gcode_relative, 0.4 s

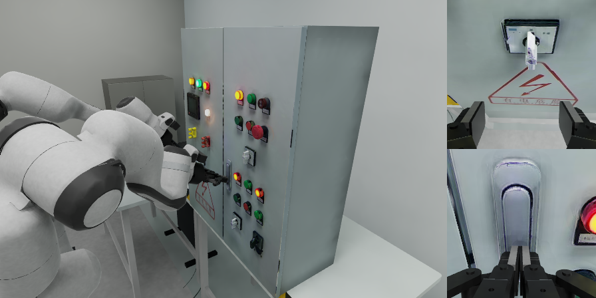R 587 -30 336, 90 0 -43, 0 -100 0, 1. L 525 194 355, 62 4 -78, 3 -100 -2, 56. Camera 106 -818 835, 48 79 -38, 85 -52 0

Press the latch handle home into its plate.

T1 G91 G1 X-12.6 Y-0.1 Z-1.7 A0.0 B0.0 C0.0 S42.8
T2 G91 G1 X0.0 Y-0.2 Z-0.2 A0.0 B0.0 C0.0 S56.1
